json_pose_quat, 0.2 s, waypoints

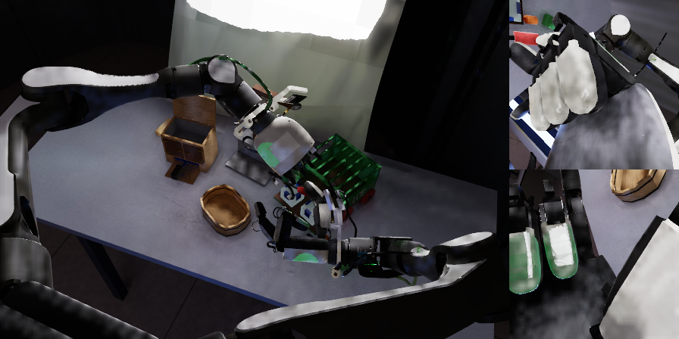R 363 -58 162, 68 73 -4, 73 -68 8, 89, tips 27 131 78, 29 18 88, 26 77 6, 42 73 -5, 58 70 -17. L 430 -39 179, 11 5 -99, -41 -91 -9, 25, tips 19 -93 72, 21 -47 86, 10 -74 11, 26 -74 1, 43 -74 -10. Camera -126 -221 880, 57 27 -77, 41 -91 0
{"right": {"position": [0.363, -0.058, 0.162], "rotation": [0.250, -0.648, -0.312, -0.648], "gripper": 0.089, "thumb": [0.027, 0.131, 0.078], "index": [0.029, 0.018, 0.088], "middle": [0.026, 0.077, 0.006], "ring": [0.042, 0.073, -0.005], "little": [0.058, 0.070, -0.017]}, "left": {"position": [0.430, -0.039, 0.179], "rotation": [0.038, -0.975, 0.212, -0.049], "gripper": 0.025, "thumb": [0.019, -0.093, 0.072], "index": [0.021, -0.047, 0.086], "middle": [0.010, -0.074, 0.011], "ring": [0.026, -0.074, 0.001], "little": [0.043, -0.074, -0.010]}}

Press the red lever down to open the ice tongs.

{"right": {"position": [0.359, -0.064, 0.140], "rotation": [0.248, -0.654, -0.313, -0.643], "gripper": 0.095, "thumb": [0.027, 0.130, 0.078]}, "left": {"position": [0.428, -0.042, 0.181], "rotation": [0.033, -0.974, 0.219, -0.050], "gripper": 0.000}}
